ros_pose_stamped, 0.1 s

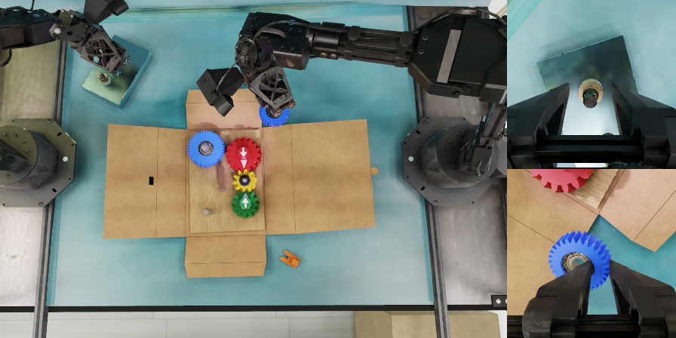R 117 -64 102, -17 -14 -97, 84 49 -22, 14. L 250 277 60, 26 -23 -94, -70 -71 -2, 41. Camera -160 -29 823, 18 0 -98, 0 -100 0
right_pose: {position: {x: 0.1172, y: -0.0641, z: 0.1019}, orientation: {x: -0.492, y: -0.863, z: 0.104, w: 0.042}}
right_gripper: {position: 0.0144}
left_pose: {position: {x: 0.2502, y: 0.2775, z: 0.0595}, orientation: {x: 0.910, y: -0.374, z: 0.166, w: 0.060}}
left_gripper: {position: 0.0415}

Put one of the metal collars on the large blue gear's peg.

right_pose: {position: {x: 0.0889, y: -0.0414, z: 0.1077}, orientation: {x: -0.515, y: -0.850, z: 0.095, w: 0.049}}
right_gripper: {position: 0.0000}
left_pose: {position: {x: 0.2485, y: 0.2781, z: 0.0583}, orientation: {x: 0.911, y: -0.374, z: 0.164, w: 0.058}}
left_gripper: {position: 0.0423}
